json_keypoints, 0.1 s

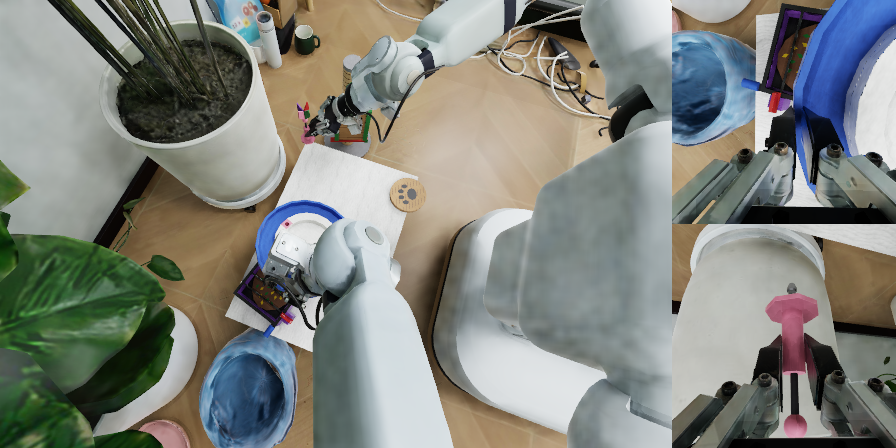R 575 -207 426, 65 16 -74, -24 97 0, 16. L 467 188 452, 38 21 -90, -2 -97 -23, 5. Camera 357 189 1068, 10 -27 -96, -94 -33 0
{"right": {"points": [497.1, -226.2, 515.5, 579.4, -224.3, 426.3, 570.9, -189.7, 426.4]}, "left": {"points": [422.0, 162.9, 560.1, 467.1, 175.5, 448.9, 467.5, 200.3, 454.8]}}

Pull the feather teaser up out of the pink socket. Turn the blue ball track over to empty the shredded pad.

{"right": {"points": [497.2, -226.4, 515.5, 577.5, -216.8, 426.3, 572.8, -197.3, 426.4]}, "left": {"points": [430.4, 145.6, 544.1, 472.0, 157.6, 431.7, 472.3, 177.2, 435.7]}}
